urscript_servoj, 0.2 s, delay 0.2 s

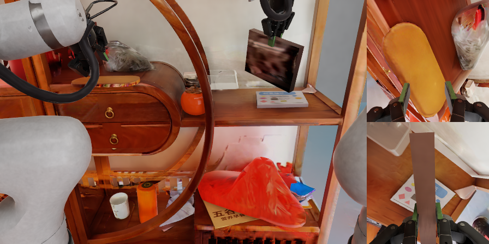R joints 22 4 -18 -99 1 119 -32, 654 -250 215, 27 1 -96, 59 -79 16, 23. L joints 12 -51 -13 -165 -24 157 -49, 437 303 191, 69 0 -73, 67 -37 64, 54. Camera -325 -5 343, 91 8 -40, 7 -100 -5
servoj([0.3798, 0.0771, -0.3061, -1.7341, 0.0180, 2.0823, -0.5590]) # right
rq_move(186) # right
servoj([0.2037, -0.8979, -0.2327, -2.8857, -0.4208, 2.7357, -0.8517]) # left
rq_move(94) # left

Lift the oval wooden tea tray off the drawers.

servoj([0.3300, 0.2001, -0.2920, -1.5851, 0.0582, 2.0191, -0.9094]) # right
rq_move(254) # right
servoj([0.2519, -0.9588, -0.3106, -2.9389, -0.5742, 2.7144, -1.0601]) # left
